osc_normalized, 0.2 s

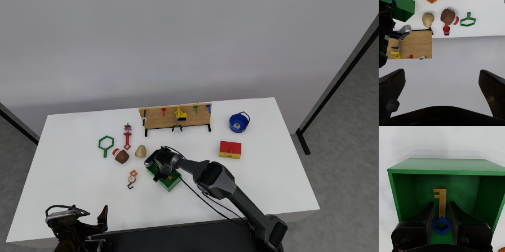R 325 70 18, 6 5 -100, -69 72 0, 20. L 110 295 303, 86 -8 -50, 9 100 1, 99. Camera -89 -33 1042, 56 -3 -83, -8 -100 -2

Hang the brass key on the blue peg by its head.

[-0.002, 0.001, -0.005, 0.003, 0.003, -0.004, 1.00, 0.000, 0.000, 0.000, 0.000, 0.000, 0.000, -1.00]
